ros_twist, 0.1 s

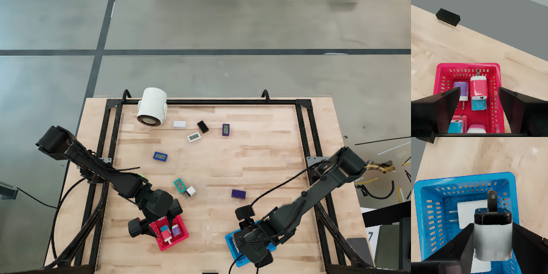R -248 -118 99, -11 32 -94, 95 32 0, 28. L -225 170 89, -56 -28 -78, -45 89 0, 53. Camera -292 21 1027, 43 0 -91, 0 -100 0

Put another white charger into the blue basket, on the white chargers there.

right_twist: {linear: {x: -0.037, y: -0.018, z: 0.005}, angular: {x: 0.01, y: 0.03, z: 0.09}}
right_gripper: {position: 0.000}
left_twist: {linear: {x: 0.000, y: 0.000, z: 0.000}, angular: {x: 0.00, y: 0.00, z: 0.00}}
left_gripper: {position: 0.054}
